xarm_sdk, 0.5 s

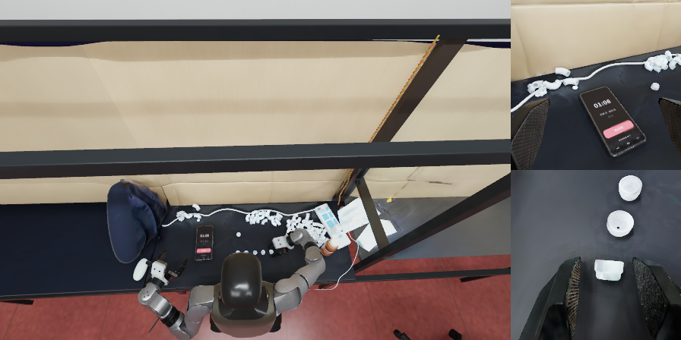R 219 -124 15, -25 72 -65, 95 31 -2, 37. L 168 273 184, 89 -38 -23, -39 -92 4, 82. Camera -81 -13 1233, 53 -3 -85, -1 -100 2
right.set_servo_cartesian([219.0, -123.6, 15.0, -178.2, -49.5, 106.7])
right.set_gripper_position(381)
left.set_servo_cartesian([168.1, 273.4, 184.3, 170.1, -76.3, -13.1])
left.set_gripper_position(850)

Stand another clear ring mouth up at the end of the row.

right.set_servo_cartesian([219.9, -123.6, 24.1, -179.2, -27.0, 107.1])
right.set_gripper_position(561)
left.set_servo_cartesian([168.0, 273.4, 184.4, 170.3, -76.3, -13.4])
